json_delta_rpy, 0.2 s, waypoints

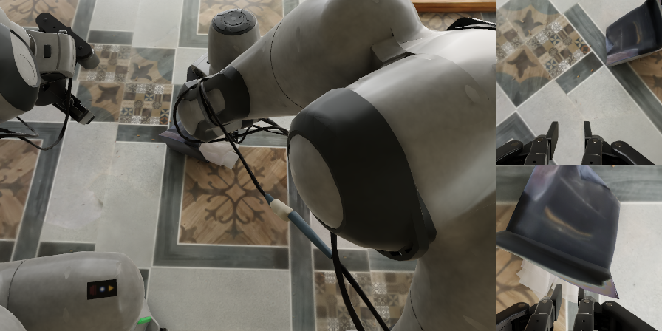R 450 92 51, -1 2 -100, 98 18 0, 23. L 350 370 202, 18 -10 -98, -50 -87 0, 33. Camera 3 -2 862, 41 5 -91, 18 -98 3

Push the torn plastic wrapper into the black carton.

{"right": {"position": {"x": 5.9, "y": 12.9, "z": -8.9}, "rotation": {"roll": -0.3, "pitch": 0.9, "yaw": -0.3}, "grip": 0.00}, "left": {"position": {"x": -0.1, "y": 0.0, "z": 0.0}, "grip": 0.36}}
